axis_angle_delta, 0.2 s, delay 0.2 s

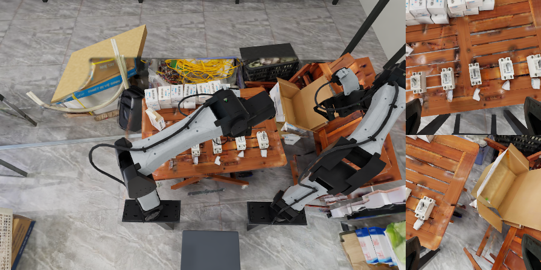R 313 -370 264, 50 30 -81, 51 -86 0, 98. L 224 -19 276, 54 5 -84, 1 -100 -5, 97. Camera -136 36 883, 46 1 -89, 2 -100 0

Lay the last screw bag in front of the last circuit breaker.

right position: 0.0 0.0 0.0; rotation: -0.74 -0.58 0.35 0.1; gripper: 9.8
left position: 0.0 0.6 1.8; rotation: -0.80 -0.59 -0.15 2.8; gripper: 9.8
